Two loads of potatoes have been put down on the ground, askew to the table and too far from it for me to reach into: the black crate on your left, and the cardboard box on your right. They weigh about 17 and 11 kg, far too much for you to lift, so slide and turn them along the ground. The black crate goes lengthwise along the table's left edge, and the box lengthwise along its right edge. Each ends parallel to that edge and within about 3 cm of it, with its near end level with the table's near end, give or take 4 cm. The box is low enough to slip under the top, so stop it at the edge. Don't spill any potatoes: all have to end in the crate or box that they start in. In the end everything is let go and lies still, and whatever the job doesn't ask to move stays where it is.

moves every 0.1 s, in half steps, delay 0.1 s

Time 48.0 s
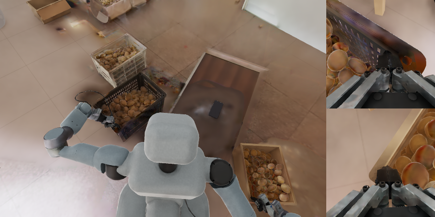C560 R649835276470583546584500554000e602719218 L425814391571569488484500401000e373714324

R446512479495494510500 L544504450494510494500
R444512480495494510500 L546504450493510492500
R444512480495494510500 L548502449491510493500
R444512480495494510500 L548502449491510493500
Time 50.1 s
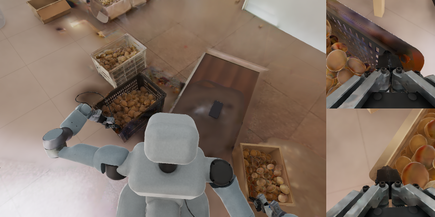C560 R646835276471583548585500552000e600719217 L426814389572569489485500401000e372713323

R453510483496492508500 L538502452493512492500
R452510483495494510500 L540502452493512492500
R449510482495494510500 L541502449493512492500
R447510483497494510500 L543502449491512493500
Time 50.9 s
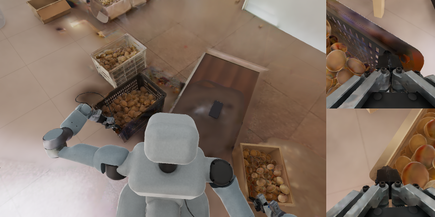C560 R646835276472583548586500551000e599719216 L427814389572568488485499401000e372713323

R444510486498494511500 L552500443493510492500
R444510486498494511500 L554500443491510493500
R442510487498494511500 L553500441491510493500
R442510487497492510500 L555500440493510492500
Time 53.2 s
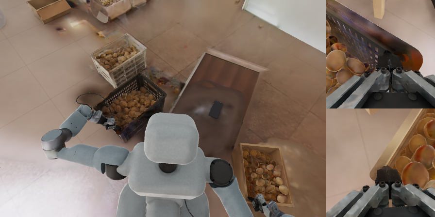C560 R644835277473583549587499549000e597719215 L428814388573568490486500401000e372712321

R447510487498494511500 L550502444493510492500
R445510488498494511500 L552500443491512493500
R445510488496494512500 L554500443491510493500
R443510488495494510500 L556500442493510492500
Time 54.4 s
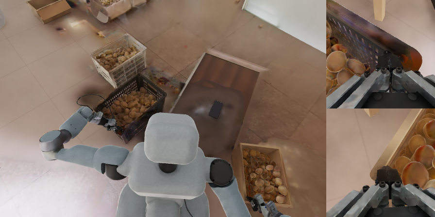C560 R642835277474582550588499547000e594720214 L430813386573567491488500401000e371711319

R445510490497494510500 L553502445493510492500
R444510490497494510500 L555502445493510492500
R444510490498492511500 L556502442491510493500
R444510490498492511500 L558502441491510493500
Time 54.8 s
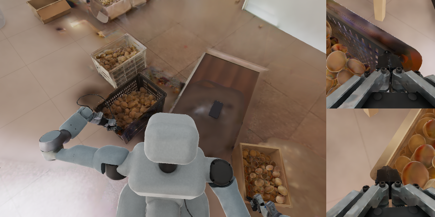C560 R641835277474582551589499546000e593720213 L431813386574567492489500401000e371710319

R444510490498492511500 L558502441493510492500
R442510491498492511500 L560502441492512490500
R442510491498494511500 L561502440492512490500
R440510492498494511500 L563502437492512490500
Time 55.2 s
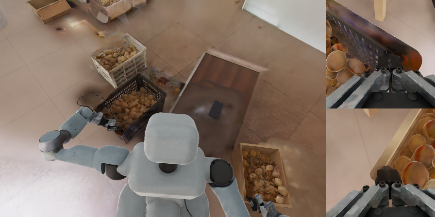C560 R641835277474582551589499546000e593720213 L431813386574567492489500401000e371710319

R440510492498494511500 L565502437493510492500
R442512491498492511500 L566502436493510492500
R444512492497492510500 L568500435493510492500
R444512492497494510500 L568500435492510490500
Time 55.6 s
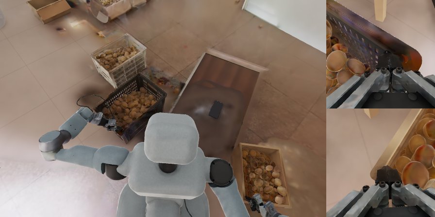C560 R640835277474582551589500545000e592720213 L431813386574567493490500401000e371710319

R442510493498494511500 L570500435492510490500
R442510493498492511500 L572500434493510492500
R440512494498492511500e483510495 L570500435493512492500
R440512494498494511500e482510496 L570500435492512490500
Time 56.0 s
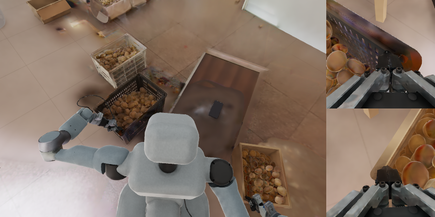C560 R640835277475582552590499544000e591719213 L432813385574567493491500400000e370710318

R439510494498494511500 L568502435492510490500
R438512492498492511500 L565502439493510492500
R439512494498492511500 L563502439493510492500
R439512494498492511500 L561502440490510491500
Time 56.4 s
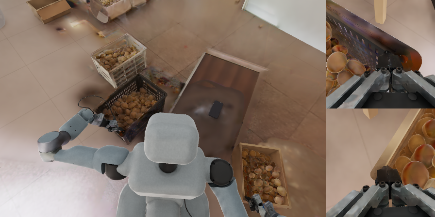C560 R639835277476582552590499543000e589720212 L434813384575566494491500400000e370709317

R439512494498492511500 L561502440490510491500
R437512495498492511500 L560502443493510492500
R437512495498492511500 L560502443493512492500
R453512493499494509500 L545504459494510494500
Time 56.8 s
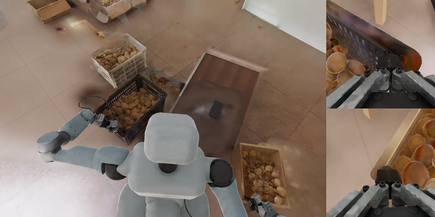C560 R638835278476582552590500543000e589720212 L435812383575566494492500400000e370709317

R466512493498494507500 L535504473494506496500
R475512494498494505500 L527506482497506497500
R481512494498494505500 L521506488497506499500
R485512493498496505500 L518504491
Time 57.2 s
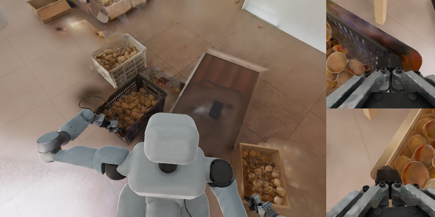C560 R638835278475581552590499544000e589721212 L435813383575566494492500400000e370709317

R489512493 L513504495497502499500
R493510492496498501500 L510502499
R495510491 L507502502499500498500
R499510492 L502502506
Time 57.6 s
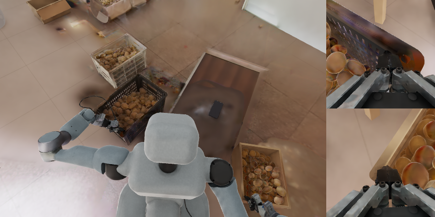C560 R638835278474581552589500545000e590721213 L435813384574567493492499400000e370709318

R503510490 L499500509503500501500
R505508490497502499500 L497500510
R502508489 L499498509
R502508489 L498496507
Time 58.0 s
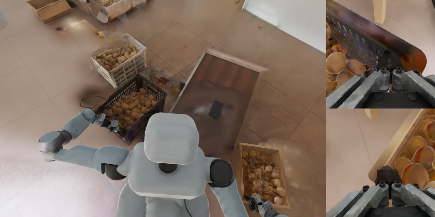C560 R638835278474581552589500545000e590721213 L435814384574567493491499400000e370710318

R502508489 L498496507
R502508489 L498496507
R502506489 L498498505
R502506489 L498498505
R502508489
R502508489
R502506489
R502506489
R502508489
R502508489
R502506489
R485508493497498503500 L515502482497504497500
R469510496496496506500 L532502463494508496500
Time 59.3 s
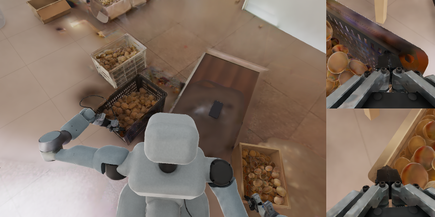C560 R638835278474581552589499545000e590721213 L435814385574567493491500400000e370710318

R459510491496494508500 L539500454494510494500
R449510488497492510500 L549498447492514490500
R449510488497494510500 L551498446492514490500
R447510489497494510500 L552498443492514490500
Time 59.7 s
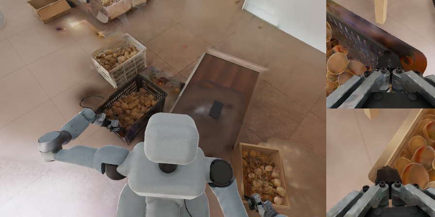C560 R638835278474582552589500545000e590721213 L436813384574567494492500400000e370709318

R445510490498494511500 L554498443492514490500
R445510490498494511500 L554498443492512490500
R444510490498494511500 L556498442492512490500
R444510490498494511500 L558496441492514488500
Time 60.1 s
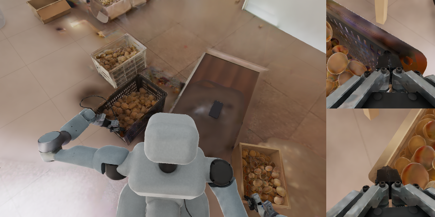C560 R638835279475581552590499544000e589721212 L436813384574567494492500400000e370709318

R444510490498494511500 L560496441492514488500
R442512491498492511500 L561496440492514488500
R442512491498492511500 L561496440492514488500
R440510492498494511500 L563496439492514488500
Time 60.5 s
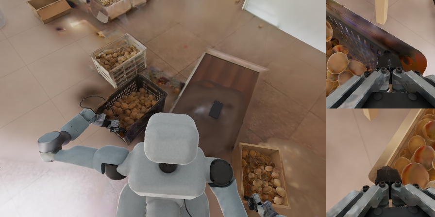C560 R638835279475581553590499543000e589721212 L436813384574567495493500400000e370709317

R440510492498494511500 L565496437492512488500
R438512492498494511500 L566496436492512488500
R438512492498492511500 L566496436492514488500
R438512492498492511500 L566496436492514490500
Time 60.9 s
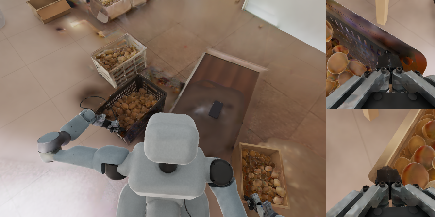C560 R637835279476581553591499542000e588721212 L437813384575566495494500400000e370709317

R438512492498492511500 L565496439492514490500
R438512492498494511500 L565498439492514488500
R437512495498494511500 L563498439492514488500
R437512495498492511500 L563498439492512488500
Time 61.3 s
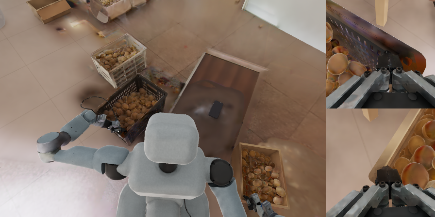C560 R637835279476581553591499541000e587721212 L438813383575566495494500400000e370708316

R436512493498492511500 L563498439492512488500
R437512495498492511500 L565498439492514488500
R435512496498492511500 L567498438492514488500
R435512496498492511500 L569498437492514488500
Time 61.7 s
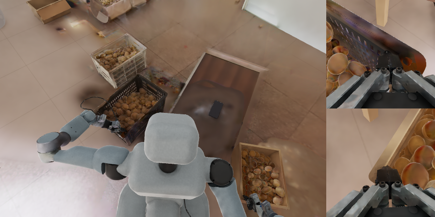C560 R636835279477581554591499541000e587721211 L438813383575566496495500400000e370708316

R437512495498492511500 L571496437492512488500
R437512495498492511500 L572496434492512488500
R437512495498494511500 L572496434492512488500
R435512496498494511500 L572496434492514488500
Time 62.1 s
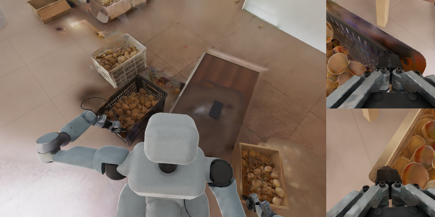C560 R636835279477581554591499540000e586721211 L439813383575566497496500400000e370708316

R500500500500500500500 L500500500500500500500
L500500500
R503502497 L524502479499506496500
R501502496 L518504479497506497500
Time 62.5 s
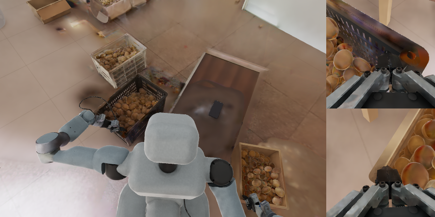C560 R636835279477581554592499540000e585721211 L438812384576566497497500400000e369707316

R501502496 L499504496
L503502497
L503502497
L502502495
R484504497497498503500 L518502479497506497500
R468506499496494508500 L534500465497510497500
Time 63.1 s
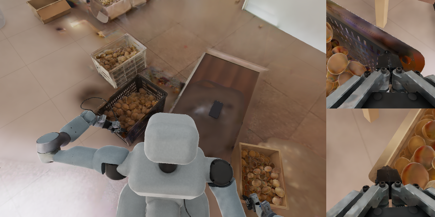C560 R636835279476581554591500541000e586721211 L439812382576565496495499400000e370708316

R457506498497492510500 L544498457495512493500
R447508495500490511500 L556494444492516490500
R446506496500490511500 L558494443492514488500
R444506497500492511500 L560492443492514488500
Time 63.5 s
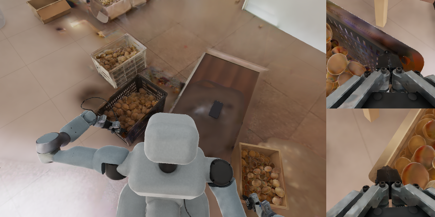C560 R635835279476581553591500541000e586721211 L439812382575566496495500400000e369708316

R444506497500492511500 L561492440492514488500
R442506497500492511500 L561492440492514488500
R442508497500492511500 L563492439492514488500
R442508497498494511500 L565492439492514488500
R442508497498494511500 L567492438492512488500
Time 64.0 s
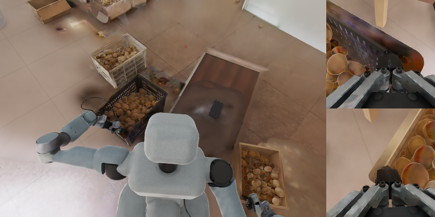C560 R635835279476581554591500541000e586721211 L439812382575566496495499400000e369708316

R440506498500492511500 L567492438492512488500
R440506498500492511500 L569492437493512487500
R440508498500492511500 L567492438494512489500
R442508499500492511500 L565494439494514489500
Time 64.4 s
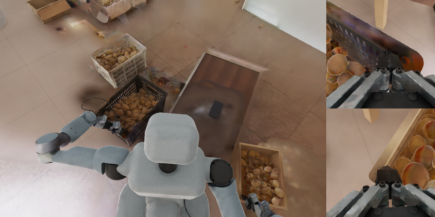C560 R634835279476581554592500540000e585721211 L440812381576565496496499400000e369707315

R500500500500500500500 L500500500500500500500
L500500500500500500500
R503502497 L499502496
R501502497
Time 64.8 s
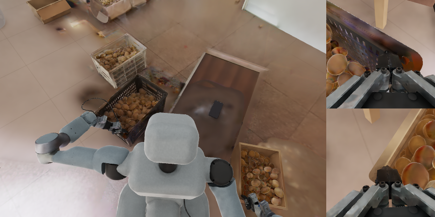C560 R634835279476581554592500540000e585721211 L440812381576565497496500400000e369707315

R501502497
hold
hold
R504504492 L500510506500500500500
R506508487497500499500 L498520511501498502500
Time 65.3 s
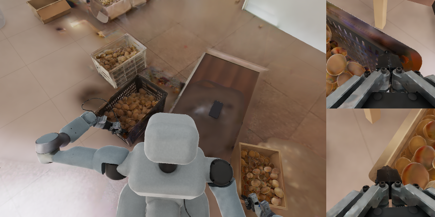C560 R634835279475580554591501541000e585721211 L440812381576565496495499400000e369707315

R488510489498498501500 L516514490500502500500
R468510492497498503500 L535504466496506495500
R459512491496496506500 L545496454493510492500
R447512489497492510500 L556494444492514490500
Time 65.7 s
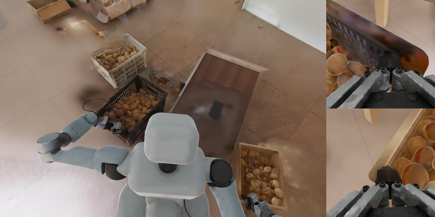C560 R634835280476580554591499540000e585721211 L441814382576565497496500400000e370708316

R447512489498492511500 L558494441492514490500
R445510488498494511500 L560492441492514490500
R443510488497494510500 L561492440492512488500
R444512490497494510500 L563492439492512488500
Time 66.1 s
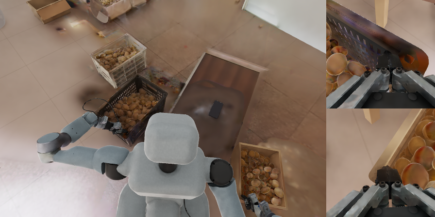C560 R634835280477580555592499540000e585721211 L441814382576565497496500400000e370708316

R442512491496492512500 L565492439492512490500
R442512491496492512500 L565492439494512489500
R440510492496492512500 L567492438494512489500
R440510492498492511500 L569492437493512487500
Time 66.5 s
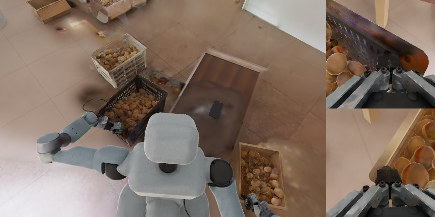C560 R634835280478581555592499539000e584721210 L441814381576565498497500400000e369708316

R438510492498492511500 L569492437493514487500
R438510492498494511500e496488495 L570492435493512487500
R438512492498494511500e498488494 L572492434493512487500
R436512493498492511500 L574492433492512488500
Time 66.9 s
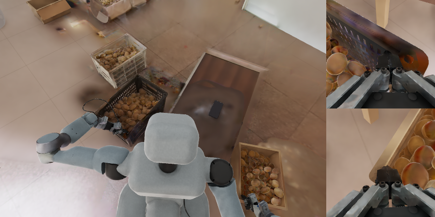C560 R633835280479581555592499538000e584720210 L441814381576565498497500400000e369708315

R436510493498492511500 L576490433492512488500
R434510494498492511500 L576490433493512487500
R434510494498492513500 L578490432493512487500
R434510494496492514500 L576492433494512489500
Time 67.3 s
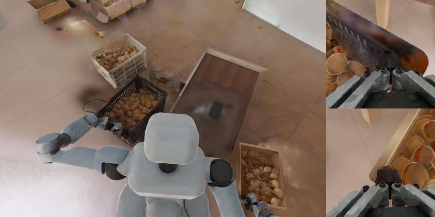C560 R633835280479581555593498537000e583719210 L442814381576564498498500400000e369708315

R432510494496492514500 L576492433494512489500
R432510494498492511500 L577492435492512488500
R433510496498492511500 L575492435492512488500
R500500500500500500500 L500500500500500500500
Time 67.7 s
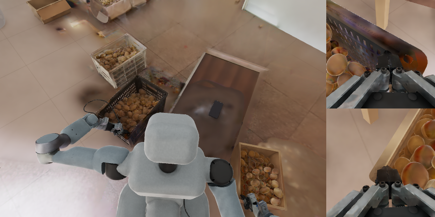C560 R632835280479581555593499537000e583719210 L443814380577564499498500400000e369707315

R500500500 L500500500
R502502495 L514500493
R501502496
hold
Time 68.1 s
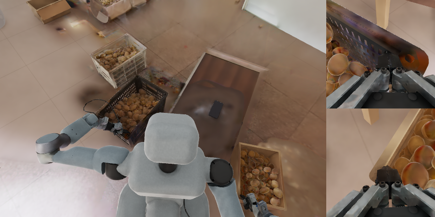C560 R632835280479581555593499537000e583719210 L443814381577564499498501400000e369707315

hold
hold
R485504499497496503500 L515500482497502499500
R468506501496492508500 L535498466495506498500
R458506500497490510500 L544494457494510494500
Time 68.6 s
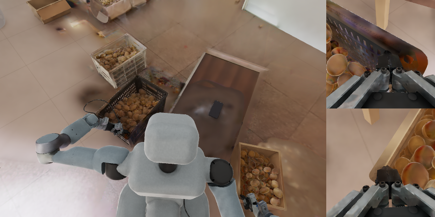C560 R632835280478581555593500538000e583719210 L443814380576564499499500400000e369707315

R447506500500490511500 L556490444492514490500
R445506500500492511500 L558490443494514489500
R442506499500492511500 L560490443494514489500
R442506499500492511500 L562490442493514487500
